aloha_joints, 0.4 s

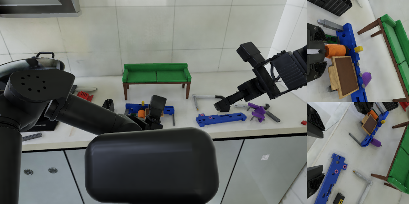R joints -133 -74 99 -106 -121 72 -16, 483 -278 173, 56 32 -77, 49 -87 0, 55. L joints -117 14 -130 -109 128 -12 74, 585 18 33, 88 12 -46, -5 -94 -34, 8. Camera -67 20 562, 83 -7 -55, -8 -100 0
[-2.034, 0.240, -2.266, -1.896, 2.226, -0.209, 1.286, 0.10, -2.326, -1.299, 1.736, -1.846, -2.117, 1.264, -0.271, 0.67]

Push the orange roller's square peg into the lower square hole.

[-2.022, 0.261, -2.242, -1.882, 2.211, -0.164, 1.268, 0.00, -2.326, -1.299, 1.736, -1.846, -2.117, 1.264, -0.271, 0.68]
